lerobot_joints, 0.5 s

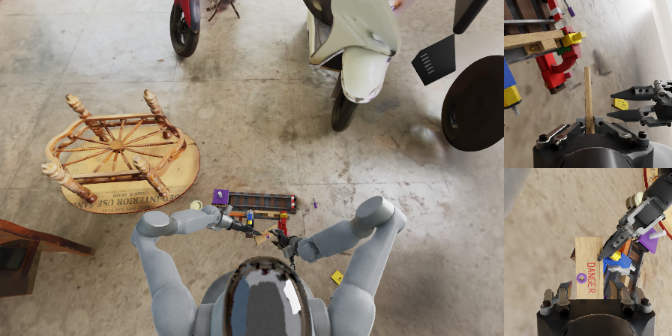R joints 30 58 -125 111 29 -18 24, 359 -68 200, 37 48 -79, 77 32 55, 57. L joints -7 -57 96 -69 -112 22 38, 374 -8 184, -17 -81 -57, -36 -48 80, 11. Camera 46 17 1541, 47 1 -88, 0 -100 -1
{"right_j1.pos": 29.5, "right_j2.pos": 57.6, "right_j3.pos": -124.8, "right_j4.pos": 111.0, "right_j5.pos": 29.4, "right_j6.pos": -18.1, "right_j7.pos": 24.0, "right_grip.pos": 59, "left_j1.pos": -7.0, "left_j2.pos": -57.4, "left_j3.pos": 95.7, "left_j4.pos": -68.8, "left_j5.pos": -112.1, "left_j6.pos": 22.2, "left_j7.pos": 37.7, "left_grip.pos": 11}

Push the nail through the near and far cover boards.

{"right_j1.pos": 31.6, "right_j2.pos": 54.7, "right_j3.pos": -125.7, "right_j4.pos": 107.4, "right_j5.pos": 31.2, "right_j6.pos": -10.3, "right_j7.pos": 18.7, "right_grip.pos": 60, "left_j1.pos": -7.8, "left_j2.pos": -58.1, "left_j3.pos": 96.0, "left_j4.pos": -68.2, "left_j5.pos": -108.3, "left_j6.pos": 19.9, "left_j7.pos": 38.4, "left_grip.pos": 0}
